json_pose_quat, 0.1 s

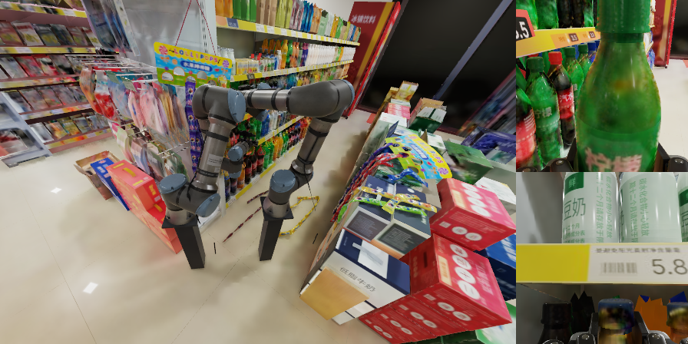R 550 34 1073, 62 73 28, 76 -65 0, 32. L 455 -148 773, 89 -40 -21, -41 -91 0, 62. Camera -576 3 1346, 75 -17 -63, -14 -99 9
{"right": {"position": [0.550, 0.034, 1.073], "rotation": [0.336, -0.544, -0.251, -0.727], "gripper": 0.032}, "left": {"position": [0.455, -0.148, 0.773], "rotation": [0.132, 0.761, -0.165, 0.613], "gripper": 0.062}}

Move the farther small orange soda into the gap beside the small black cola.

{"right": {"position": [0.554, 0.038, 1.075], "rotation": [0.334, -0.551, -0.254, -0.722], "gripper": 0.000}, "left": {"rotation": [0.132, 0.761, -0.164, 0.614], "gripper": 0.022}}
